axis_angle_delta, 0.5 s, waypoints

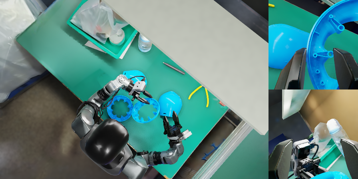R 267 -129 229, 57 74 36, 77 -33 -55, 54. L 276 -14 133, 10 -97 -21, -93 -17 33, 29. Camera 153 -15 1171, 11 9 -99, 62 -79 0

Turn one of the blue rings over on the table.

right position: -1.6 3.0 0.5; rotation: 0.78 -0.23 0.58 11.8; gripper: 5.0
left position: 4.2 -0.5 4.4; rotation: -0.95 0.24 0.17 22.5; gripper: 0.0
